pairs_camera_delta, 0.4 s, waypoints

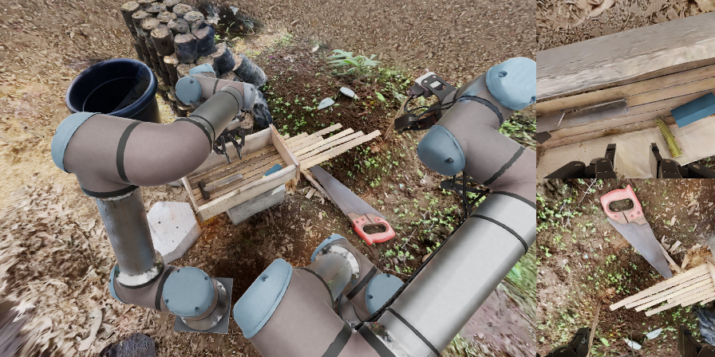R 379 -125 736, 3 5 100, -100 -1 3, 87. L -120 -74 1035, 30 89 35, 95 -31 -3, 36. Camera 1064, 0 -52 -85

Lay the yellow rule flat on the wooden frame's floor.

L: position x=+86 y=+39 z=+7 rotation rx=-6.5 ry=-9.8 rz=-6.7 grip=-1
